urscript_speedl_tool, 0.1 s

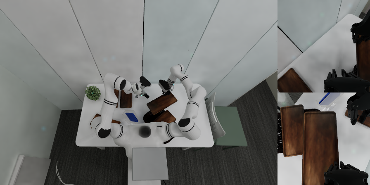R 203 1116 564, -16 98 -10, -52 0 86, 6. L 50 1100 549, 32 90 30, 68 0 -73, 17. Camera 1305, -1 89 46, 100 2 0

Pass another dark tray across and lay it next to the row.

speedl(in_tool([-0.018, 0.030, -0.013, 0.04, 0.02, -0.01]), a=5) # right
rq_move(255) # right
speedl(in_tool([0.055, 0.067, -0.016, -0.15, -0.01, 0.23]), a=5) # left
rq_move(182) # left
